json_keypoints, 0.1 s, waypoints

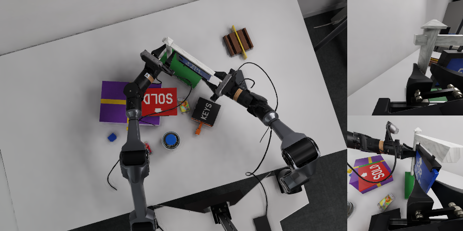R 466 -91 152, 74 59 -33, 63 -78 2, 33. L 604 22 162, 60 -79 -15, -80 -61 1, 35. Camera 223 105 1470, 10 -2 -99, -27 -96 -1
{"right": {"points": [376.7, -161.3, 190.7, 449.0, -70.0, 151.2, 482.3, -111.5, 152.1]}, "left": {"points": [532.6, 116.8, 179.8, 582.4, 5.6, 162.1, 626.4, 39.1, 161.8]}}

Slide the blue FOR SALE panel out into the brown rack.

{"right": {"points": [380.6, -159.8, 184.5, 455.7, -72.2, 144.1, 484.2, -108.6, 144.8]}, "left": {"points": [535.9, 116.5, 179.0, 589.0, 7.9, 158.4, 628.6, 38.9, 158.4]}}
